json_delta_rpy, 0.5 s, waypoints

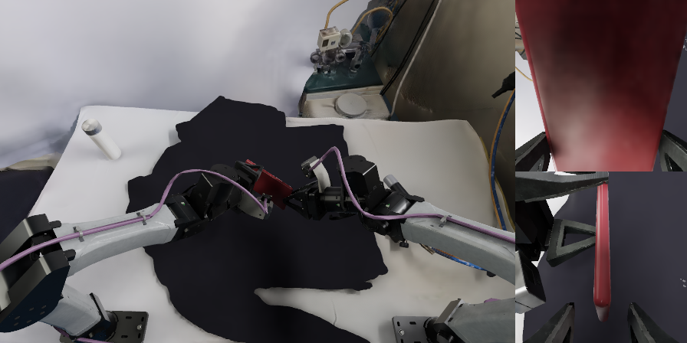R 284 -54 186, 27 81 -52, 65 -55 -52, 35. L 341 40 172, 66 -55 -51, -44 27 -86, 72. Camera -6 19 816, 50 2 -86, 2 -100 -1

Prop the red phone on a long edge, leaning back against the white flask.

{"right": {"position": {"x": 17.1, "y": 21.3, "z": -2.2}, "rotation": {"roll": 1.5, "pitch": -2.4, "yaw": -2.0}, "grip": 0.27}, "left": {"position": {"x": -0.5, "y": 0.5, "z": -1.2}, "rotation": {"roll": 0.1, "pitch": 0.4, "yaw": 0.0}, "grip": 0.34}}
